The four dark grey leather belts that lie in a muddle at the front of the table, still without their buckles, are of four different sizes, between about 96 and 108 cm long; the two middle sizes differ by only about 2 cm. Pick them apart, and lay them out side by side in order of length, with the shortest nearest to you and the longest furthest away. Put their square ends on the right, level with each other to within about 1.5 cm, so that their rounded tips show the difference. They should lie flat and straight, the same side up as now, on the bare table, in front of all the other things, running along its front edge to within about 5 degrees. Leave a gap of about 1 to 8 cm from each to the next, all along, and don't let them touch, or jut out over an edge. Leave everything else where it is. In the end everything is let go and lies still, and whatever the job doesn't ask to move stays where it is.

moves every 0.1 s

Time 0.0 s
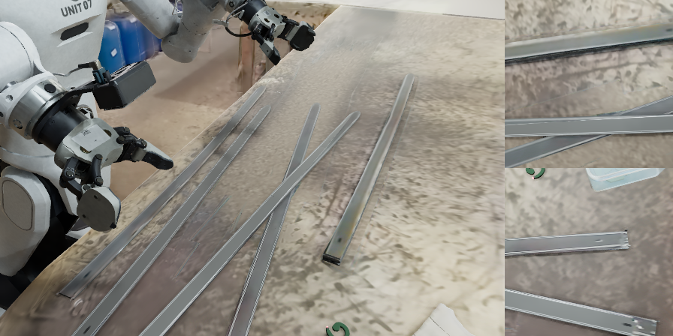C533 R471580354578557473467499406121e358584353 L526574465570554454445500417120e453587550

R500504507498494505500 L504505502503504501500
R500508514496488509500 L508510505506508502500
R500509515495486510500e503478483 L512511509507508501500e508480521
R500509514495486511500e504474481 L512511510507507501500e510475525
R500508512494486511500 L510512513509508501500
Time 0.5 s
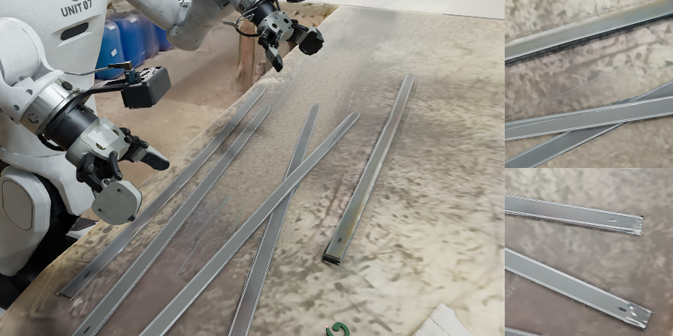C533 R471585362572568486490490401121e360577347 L529579468561561450433507426120e456580556

R500507513495485510500 L508512512508509502500
R500508515496485510500e512482489 L508511514508509502500
R501509515496486511500e515480488 L507511515508509502500e506474520
R501508512494486511500 L506511517509509502500e505469523
R501507513494486510500 L505512520510510502500
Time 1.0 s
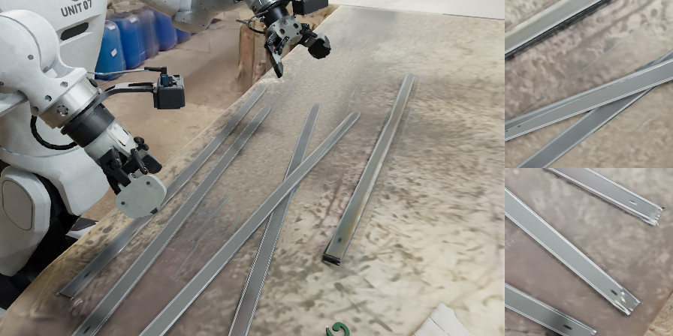C533 R470590369559581497520482404121e368570343 L531585475549571450420514442120e458570564

R502507518496486510500e521488495 L502512520510511502500
R501508518496486510500e520480492 L501512522510511502500
R501508515495485510500 L500512524511512503500e502470517
R500508514495486511500 L499512525511512503500e503466517
R502507515495486510500e523471493 L499512527512513502500
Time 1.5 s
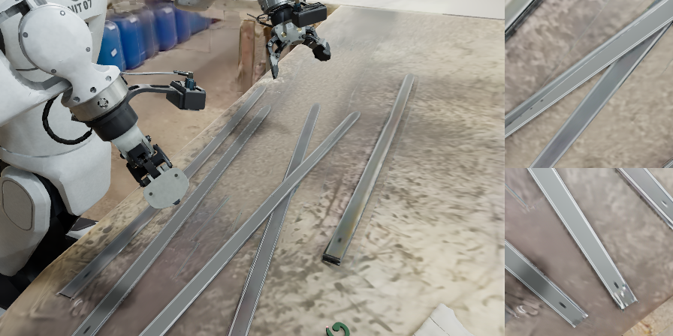C533 R470595378542591505548482414121e378562341 L530591485534582454408519465120e459558571

R502506514495486509500 L497512526512514503500
R502506513496487509500 L496511526512513503500
R501507514496487509500e523474500 L496510525512513503500e504476506
R501506512495488509500 L495509525512514503500e504474506
R502505511495489508500 L495508527512514503500
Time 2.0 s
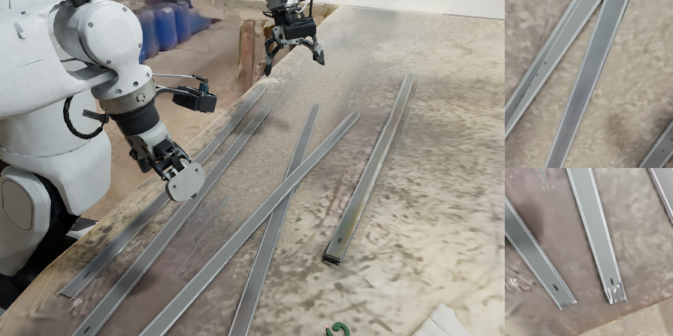C533 R470599385525597506569487429121e389550341 L527597498518592466402518495120e461549573

R502506512496489508500 L494509526512513503500
R501506512496489508500 L494509525511513503500
R501506511496489507500 L493508525511514503500e502484502
R501505510496490507500 L493507526512514502500e502473504
R500503506498495504500e512481505 L496503516507507501500
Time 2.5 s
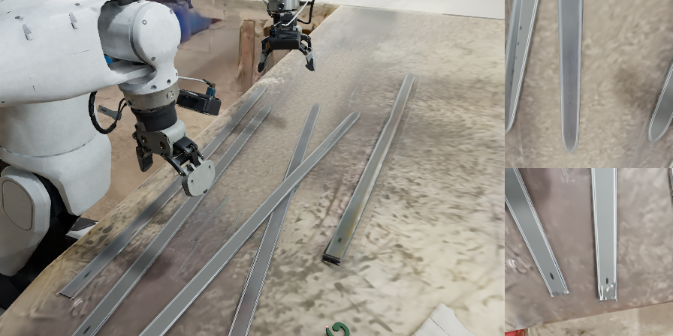C533 R470602391511599505582493443121e399542344 L523601510507598482403511522120e462541574

R501502504498495503500 L496502514507504500500
R501501501498496502500 L497502508505503500500
R501501502 L499500504502503500500e502473500
Re502480501 L502498502499503501500e502472499
R500502503499497502500e507475504 L500500509504503499500e501470499
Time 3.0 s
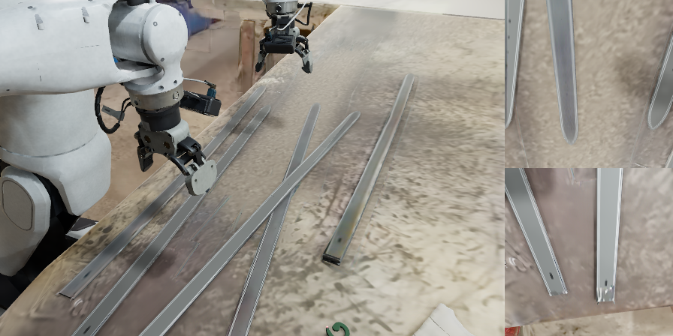C533 R470603392508600504585495447121e402537345 L522603512506599487404509527120e463533574

R501499500498498502500 L501499511504503500500e501466498
R501500502 L501498509501504502500e502457494
R500502503499498501500 L500498512503506502500e504432483
R499503503499498502500e505478506 L502497518504505501500e502437485
R500503504499497502500e507474508 L503495529506504500500e498436484
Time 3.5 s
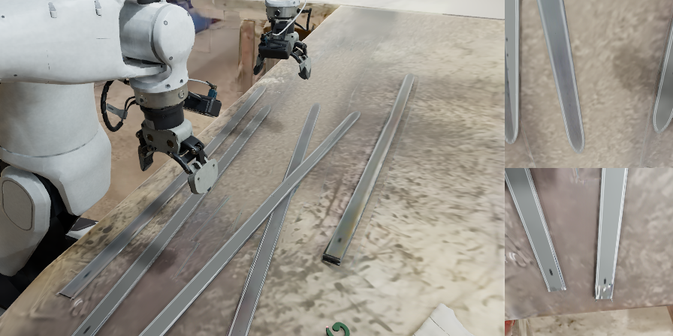C533 R470603393505600502587497450121e404531347 L520605510502599488407506535120e465521570

R501500500498497502500 L503495535507503500500e495443484
R500501503499497502500 L503495533508503500500e495455486
R500502503500498502500e506482507 L502496523506502499500
R500503503500498502500e506478509 L499500510504503500500
R501501499498498501500 L497502506503504501500e502485490
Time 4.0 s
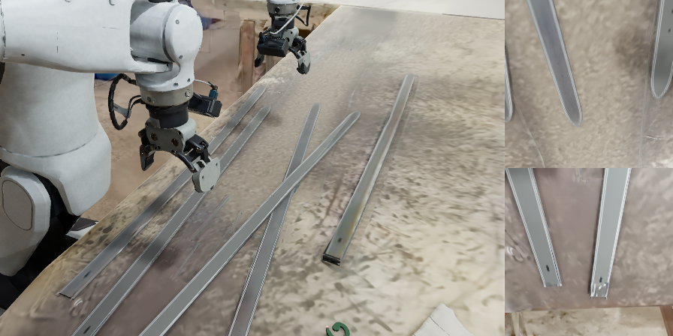C533 R470604395502600501589499455121e407524350 L521604519501600496409503540120e465506565

R500501501499498502500 L497502507503504501500e502485489
R499501502 L499501507503502500500
Re502485506 L500500503
Re501486505
R501500497
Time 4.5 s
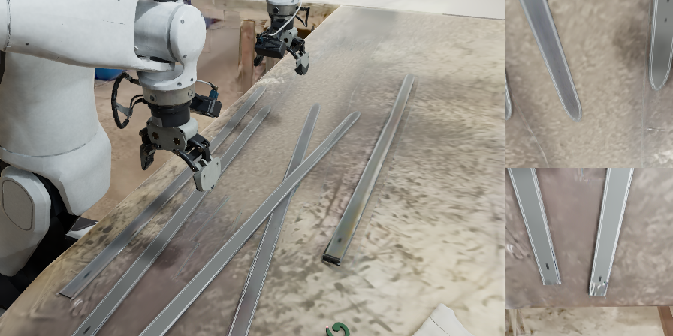C533 R470604395500600501590500456121e409520352 L520604521501600499410501544120e465502562

hold
hold
hold
hold
hold
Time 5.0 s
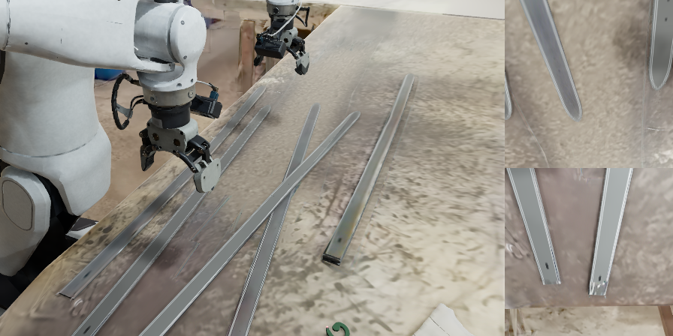C533 R470604395500600500590500456121e409520352 L520604521501600499410501544120e465502562

Le501489491
Le502478481
L500500502e503474475
L500500502e503475472
Le503474467
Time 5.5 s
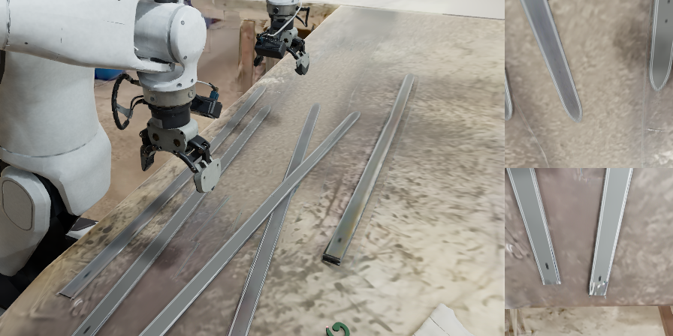C533 R470604395500600500590500456121e409519352 L520604521501600499410501544120e466493554

Le503473462
L500500502e503474459
L500499502e503476456
Le503479454
Le502483458
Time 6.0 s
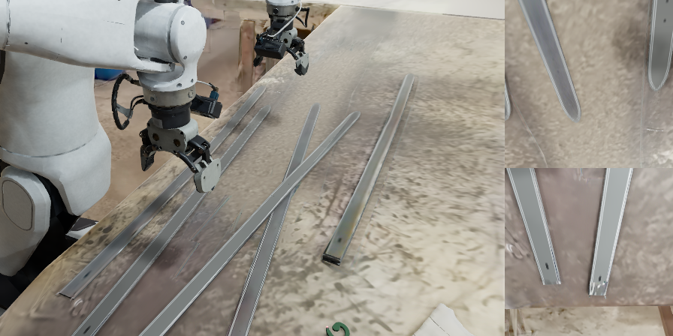C533 R470604395500600501590500456121e409519352 L520605521500600499410501543120e467485540

hold
hold
L501499498
hold
hold
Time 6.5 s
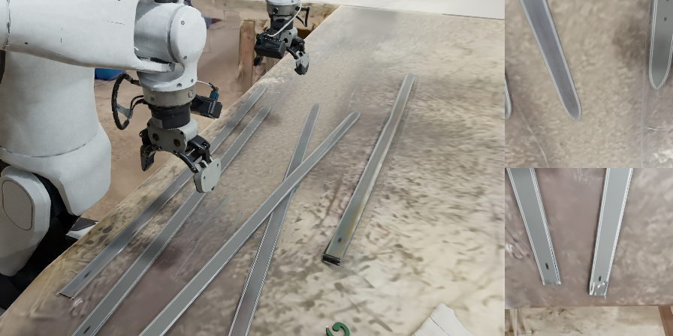C533 R470604395500600501590500456121e409519352 L520604521501600500410501544120e467483534

hold
hold
hold
hold
hold
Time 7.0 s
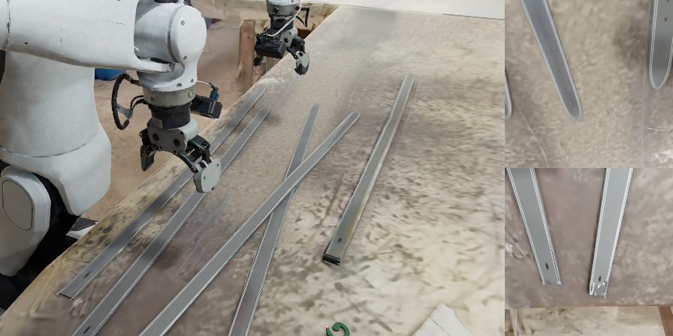C533 R470604395500600501590500456121e409520352 L520604521501600499410501544120e468483533

R500505496500500500464 L511508498500500500460
R499510493500500500464 L521516496500500500460
R498519485500501500475 L527521494499501500468
R498526479500503500493e496507495 L528523493499502501487
R498523481500503501500e497504496 L523518495e519521484
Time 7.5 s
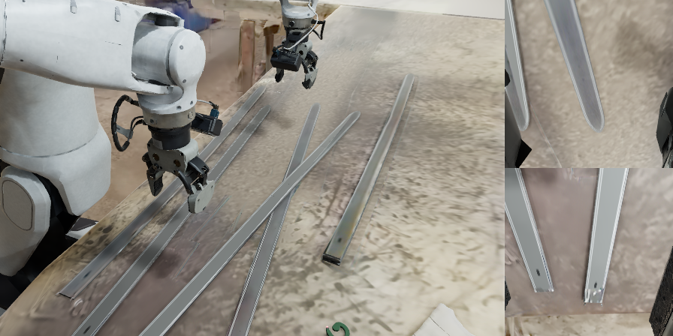C533 R470612390501600500590500455085e408522351 L530613519500600498411501545076e477492529

R498520482500503501500 L523518496500502500500e518521482
R499521482500503500500 L527520496501503499500
R497522482 L526520496501503500500
R497521483500503501500 L526520494500503500500
R498521483500504500500 L527520495500503500500
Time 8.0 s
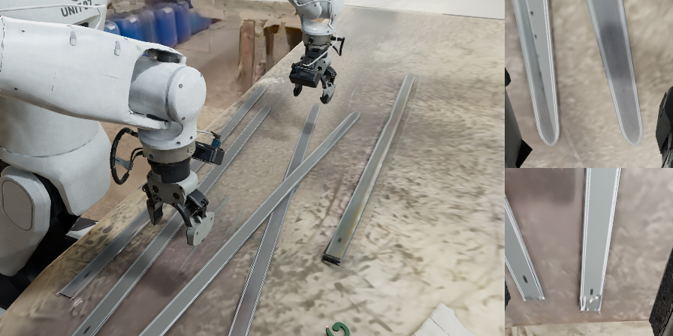C533 R470620383501600500588499453085e407526350 L542621517500600498413501549075e484503523

R498520484500503500500 L524519495
R498513489 L515512497
R498510491 L512509498500502499500e505515487
R498510491500502500500 L512509497e505516486
R497511490 L512509500
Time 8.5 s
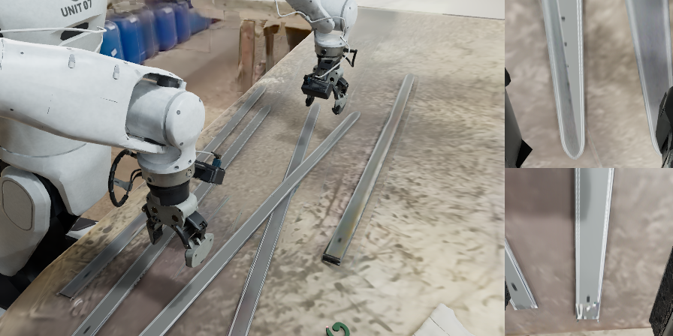C533 R470627377501600500587499451085e407529348 L551628514500600498414501551075e489515517

R498509492 L510508500
R499507493 L509506499501501500500
R499506494501502500500 L507504498
R498505494 L506504498
R498505494 L506504498
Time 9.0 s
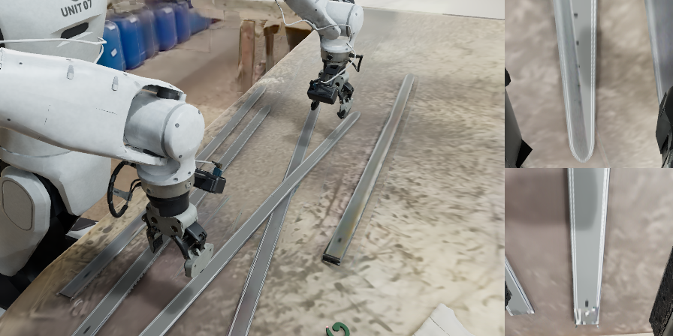C533 R470630375501600500586499449085e406531348 L554631514500600499415501552075e490520515

R498505495 L506504498
R498506495 L506503498500501500500
R498504496 L503502499e501506492
R498502496 Le500502492
R498501497 L501499502
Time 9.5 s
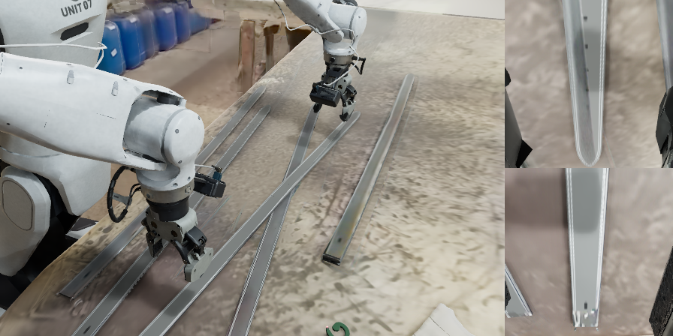C533 R470631375501600501586499449085e406531348 L556632514500600499415501553075e490524513

R499501497
R499501498
R499501498
R499501498
hold
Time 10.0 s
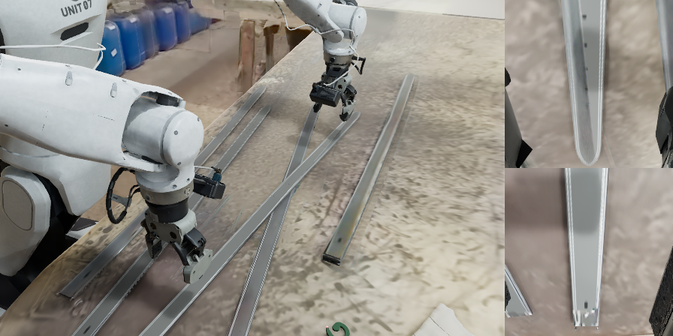C533 R470631374501600501586499449085e406532348 L556632514500600499415501553075e491524513

hold
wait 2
R500514498 L500512498500500500493
R499527496 L500524496500500500493
R497522498 L498520497
R498519502 L498519498
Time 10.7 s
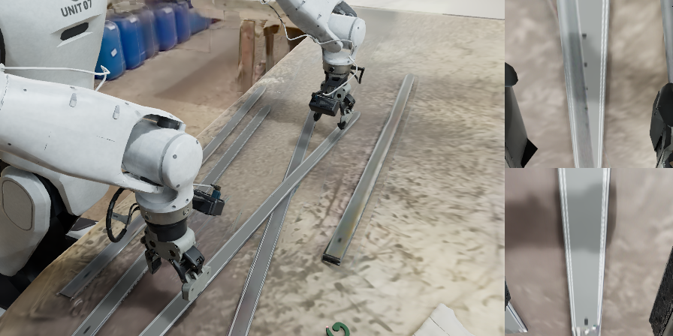C533 R469639372501600501585499448085e406536348 L556638513500600499415501553069e491529512

R502519502 L500520498
R499521502 L498522498
R499514502 L499515499
R500511503 L500511499
R501510503 L500511499
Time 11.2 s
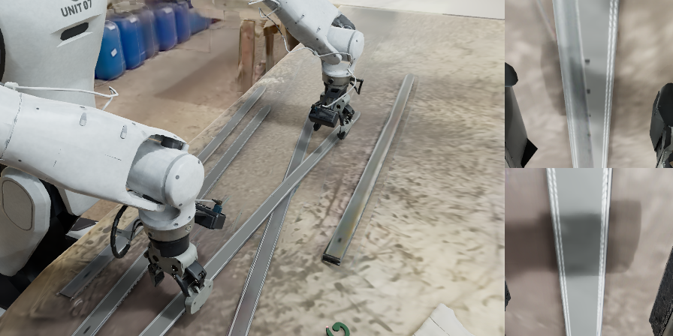C533 R469647372501600501585499448085e408539349 L556646513501600499415501553069e491537512

R500510503 L499510499
R500508503 L498509499
R501507503 L499508499
R501507503 L499508499
R501507502e501509502 L499507499
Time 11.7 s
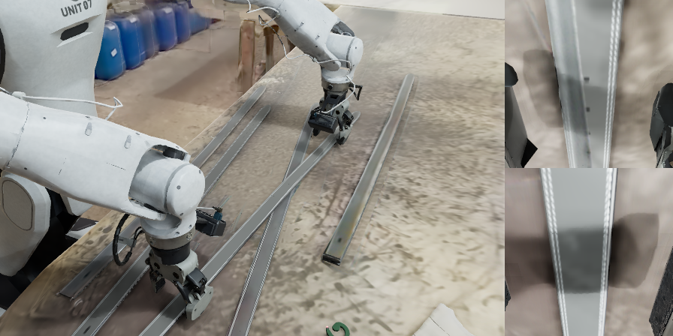C533 R469650372501600500586499448085e409542350 L556650513500600499415501553069e491541512

R501506503e501508501 L499507499
R501502503 L499504499
L499502499
Le499502495
hold
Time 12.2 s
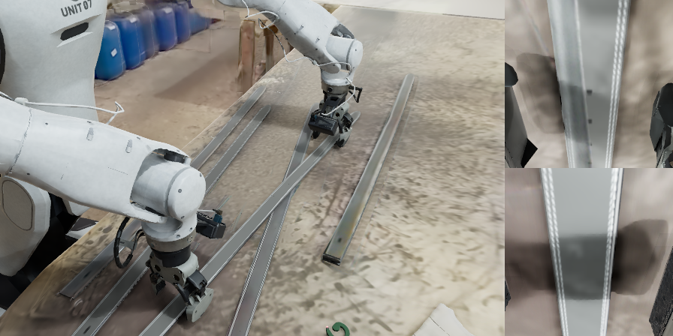C533 R469652372501600501586500449085e409543350 L556651512500600498415501552069e490542511

L500501503
L499501502
hold
hold
hold
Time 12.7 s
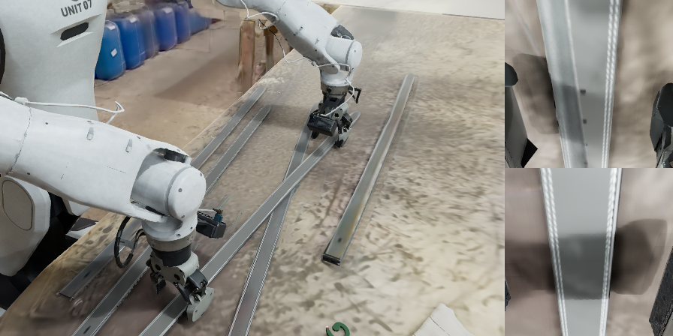C533 R469652372501600501586500449085e409543350 L555651512500600499415500553069e490543511

hold
hold
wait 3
R500501501 L500501500
R500502501
hold
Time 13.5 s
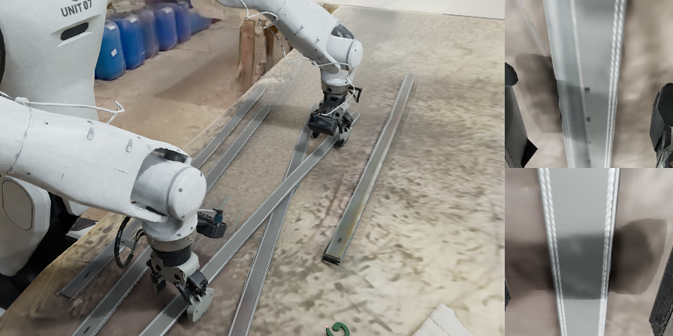C533 R469652372501600500586499449085e409543350 L556651512500600499415501553069e490543511

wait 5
L500501500
R500502500 L500502500
hold
hold
R499502500
R499502500
R498502500
R498502500
R499502500
R499502500
R498502500
R498502500
R498502500
R498502500
R498502500
R498501500
R498500500 L500501500
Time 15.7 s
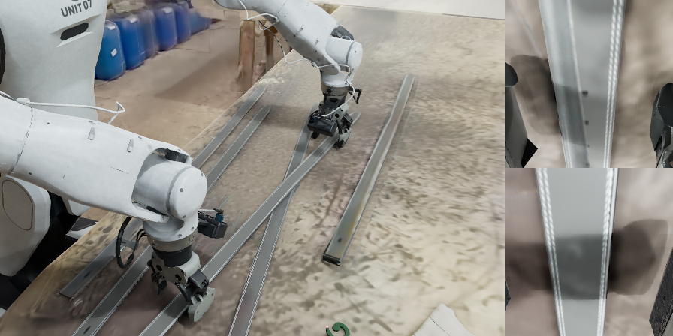C533 R470652372501600500586499449085e409544350 L556652512500600499415501553069e490543511

hold
hold
hold
hold
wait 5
L500502500
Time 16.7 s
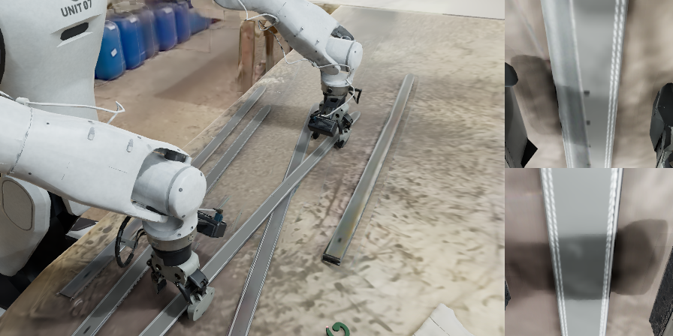C533 R470652373501600501586499449085e409544350 L556652512500600499415501553069e490544511

hold
hold
L499501500
L498501500
L498501500
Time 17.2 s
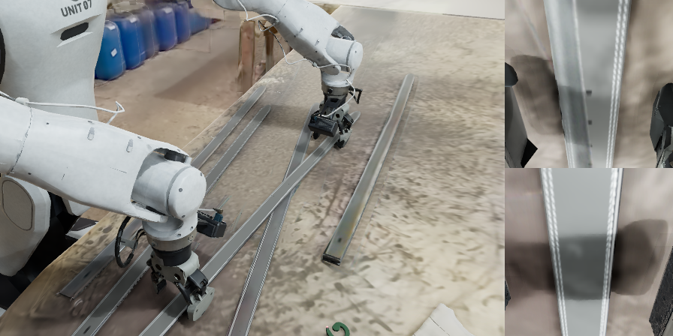C533 R470652373501600501586499449085e409544350 L556652512501600499415501553069e490544511

L499501500
L499502500
L499502500
L498501500
L498501500
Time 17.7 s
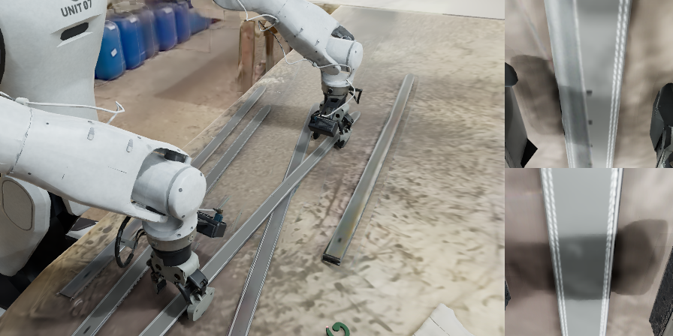C533 R469652373501600501586499449085e409544350 L556652512501600499415501553069e490544511

L498501500
L498502500
L498502500
R500498500499500500494 L498500500500500501494
R500496500499500500494 L498498501500500501494
R501497500500500500489 L499498501500501500489
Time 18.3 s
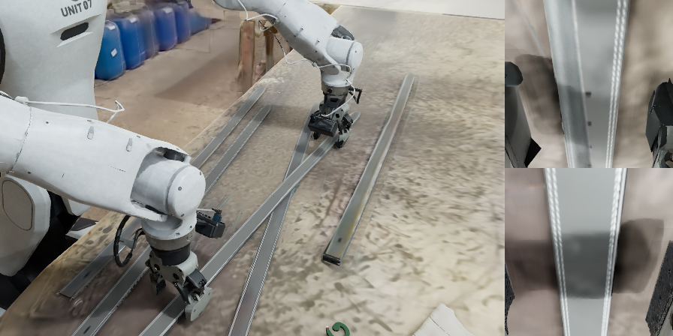C533 R469651372500600500586500449079e409543350 L556652512500600499415501553063e490544511

R502497501501501500489 L500499501500500500489
R503498501501501500489 L500499501500500500489
R504498501500500499489 L500499502500500500489
R504498501500500499489 L500500502500500500489
R504498501500500499489 L500500502500500500489
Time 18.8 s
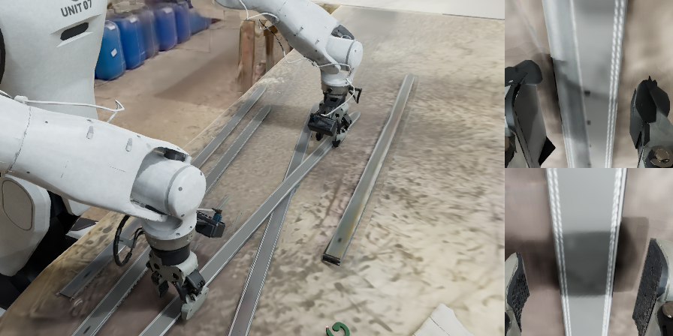C533 R469651372500600500586500449062e409543350 L556651512500600498415501553044e490543511

R503499501500500499489 L500500501500500500489
R503499501500500499489 L500500501500500500489
R502499502500500499489 L500500501500500500489
R501500502500500500489 L500500501500500500489
R501500502500500500489 L500500501500500500489
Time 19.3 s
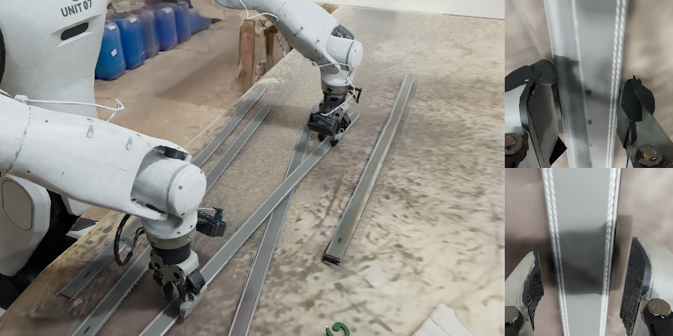C533 R469651372500600500586500448045e409543350 L556651512500600498415501553031e490543511

R501500501500500500489 L500500501500500500489
R501500501500500500489 L500500501500500500494
R501500501500500500489 L500500501500500500494
R501500501500500500489 L500500501500500500494
R501500501500500500489 L500500500500500500504
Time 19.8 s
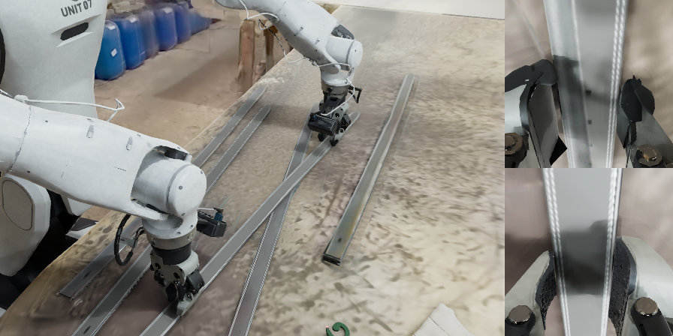C533 R469651372500600500585500448031e409543350 L556651512500600498415501553031e490543511

R500500501500500500490 L500500500
R500500501500499500491
R500500502500499500494
R501486502500500500490 L500486500501500500490
R501473502 L500473500
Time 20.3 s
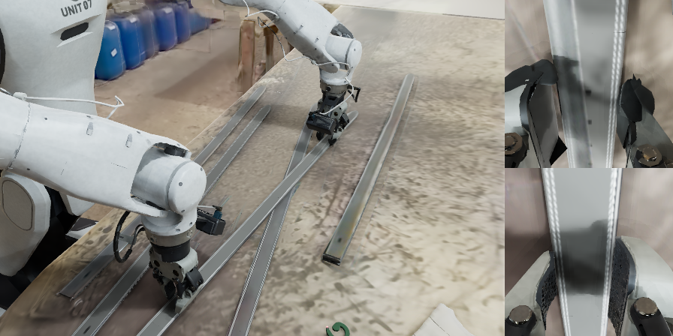C533 R469648373500600500586500448031e409542349 L554649513499600499415499553031e490540511

R503456501 L504455497
R503447500 L505446497
R504464499 L505463498
R504486500e494498496 L504484498
R500498501e497504498 L501497500
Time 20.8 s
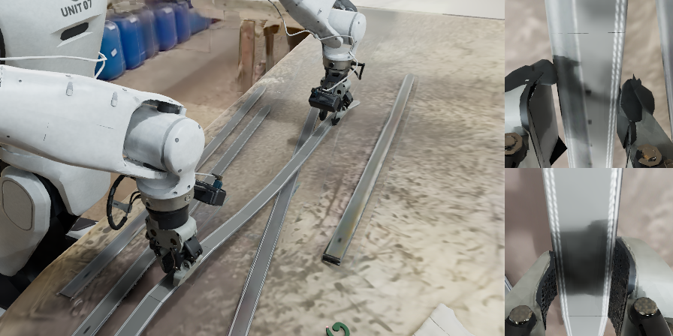C533 R470634373500600499585499448031e405535347 L555635512499600499415500553031e491526510

L502497500
L503496500
R500498500 L503496500
R500498500 L502497499
L502498499
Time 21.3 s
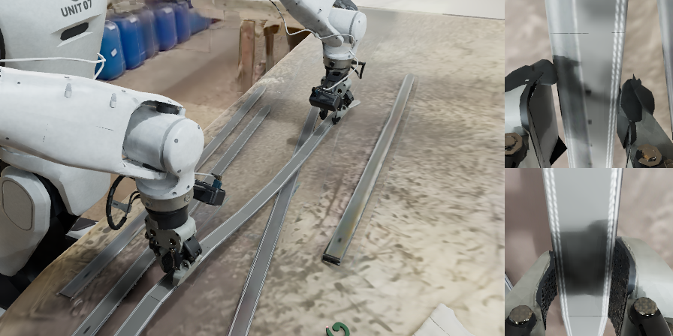C533 R469634373500600500586500448031e405535347 L555634512500600499415500553031e490525510

hold
hold
hold
hold
hold
R498497502500498500490 L487498508500498500490
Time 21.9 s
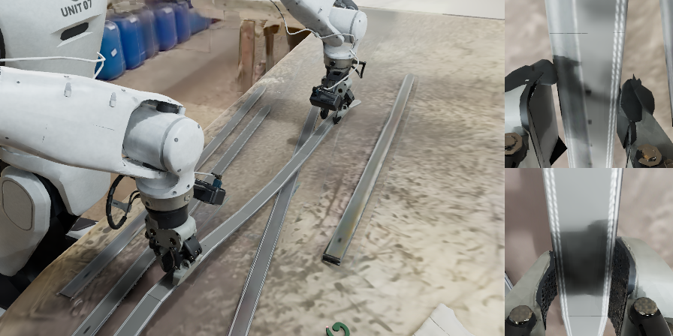C533 R469633373500600500586500449031e405535347 L555634512500600499415501553031e490524510

R495495503500496500490 L474495516500496500490
R497496502500497500490 L479494512499496500490
R497496502500497500490 L479494511499496500490
R495496504500495500490 L474494514499496500490
R494495504500495500490 L470494517500495501490
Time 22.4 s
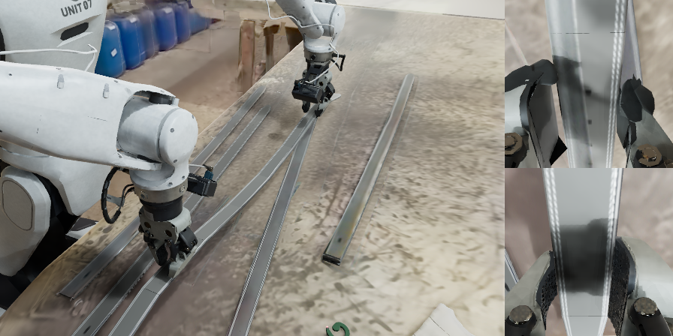C533 R467631375500600500589500455031e403534346 L542632520500600499412500547031e488511514

R495497504500496500490 L470495516500495500490
R495498504500495500490 L469496516499495500490
R494499505500495500490 L469497517499495500490
R494504505500496500490 L470502516499495500490
R494508506500495500490 L469506515500494500490
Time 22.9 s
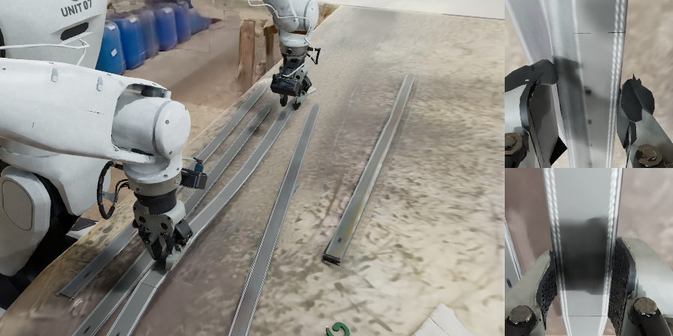C533 R465630377501600500593499462031e402533345 L528632528501600499408501540031e484503519

R494510506500495500490 L469507515500494501490
R494521504500497500490 L478517510499497501490
R495529503 L487525506499498500490
R495530502500499502490 L489527504
R497521503 L493519503
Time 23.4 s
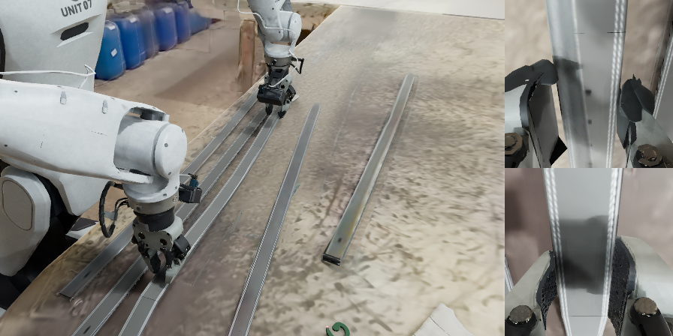C533 R463640379501600501594499466031e403538346 L519641533500600498407501536031e486506522

R499517501e502514502 L497516501
R499516501e501514501 L500515500
R499514501 L500513500
R500512501 L500511500
R501510501 L501509500
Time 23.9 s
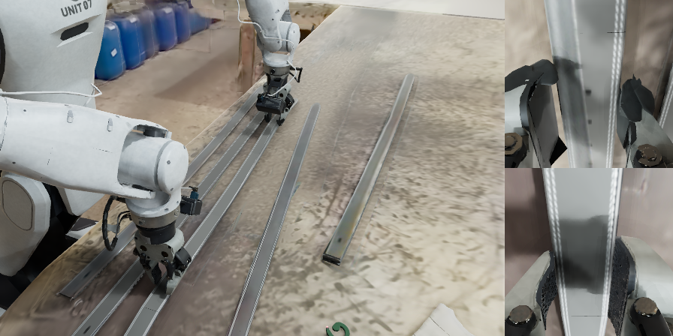C533 R463646379500600501594500466031e404543346 L518647533500600498407501536031e488511522

R500509501 L500508500
R500508501 L501507500
R499509501 L500507500
R499509501 L501507500
R499507501 L500505500
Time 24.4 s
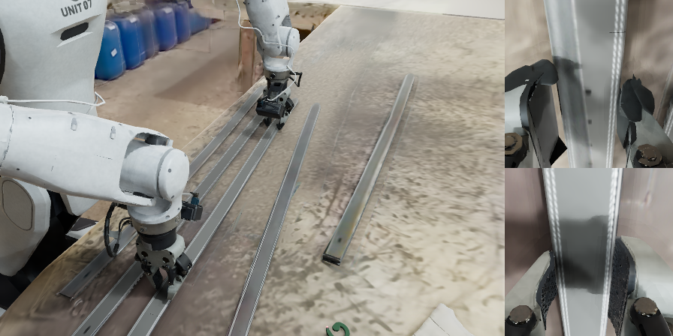C533 R463649379501600501594500466031e405544347 L518650533500600499407500536031e488514522

R499504501 L500502500
R500502501 L500501499
R500502501
R500502501
R499502501
R499502501
hold
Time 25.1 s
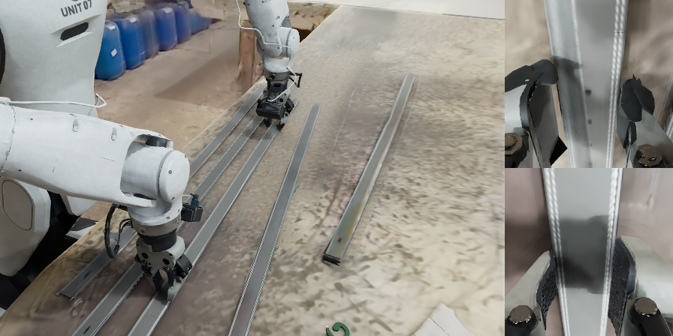C533 R463650379500600500594500466031e405544347 L518650533500600498407501535031e488514522

hold
hold
hold
R500500500500500500536 L500500500500499500527
R500500500500500500536 L500500500500499500527
R500500500500500500526 L500500500500500500519
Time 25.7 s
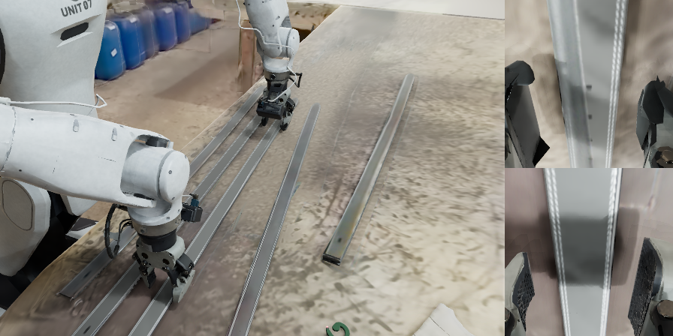C533 R463650379500600500594500467061e405544347 L519650533500600498406501535055e488514522

R500500500500500500508
hold
hold
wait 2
R502485500 L501486500
R504470500 L503471499
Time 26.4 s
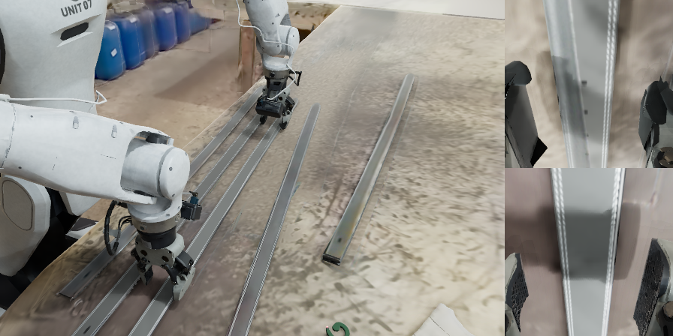C533 R463647379499600500594501467065e406543348 L518647533500600498406500535056e488512522

R519460500500499499500 L514464497500498499500
R531460499500498498500 L521465494500497499500
R538469500 L524476494
R538479501500498499500 L525485494500498499500
R534486501 L521491495
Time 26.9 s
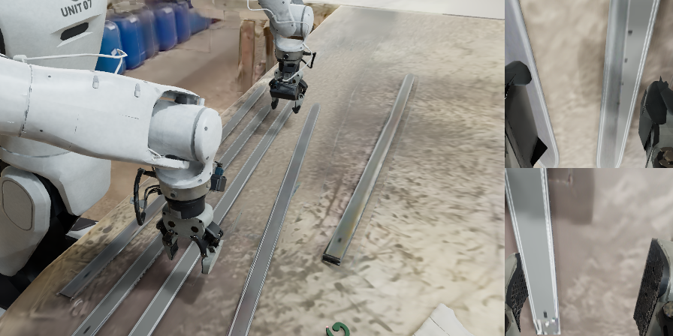C533 R477633379500600501595501470065e412537352 L527635531499600499405500531056e485505521

R535489501 L521494493500499499500
R535492501500499499500 L521496494500498499500
R532494501 L520497494
R520496502 L513498496
R517498502500499500500 L511499496
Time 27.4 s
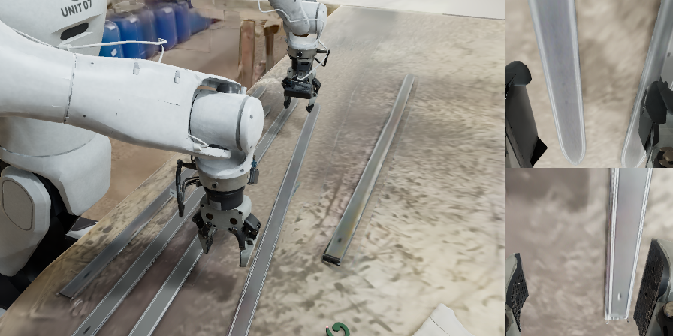C533 R491630379500600500596500472065e421538360 L535633529500600499404501529056e487508520

R517499502 L511500496500499500500
R517499502 L511500496
R513499501 L509500497
R511499501 L507499497
R509499502 L506499498
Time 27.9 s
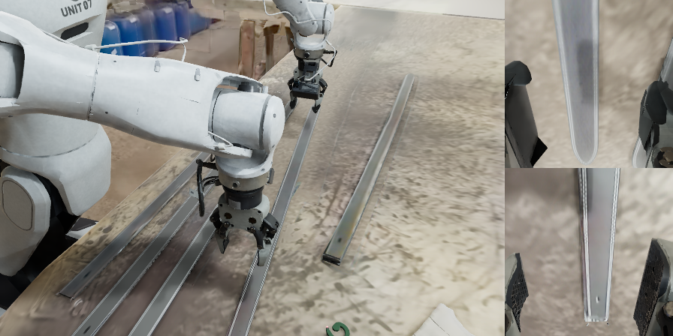C533 R497630379500600500596500472065e425540366 L539633527500600499404501528056e488510519

R508499502500499499500 L505500498500499500500
R507499502 L505500498
R507499502 L505500498
R507500501 L505499498
R505500501 L503499498
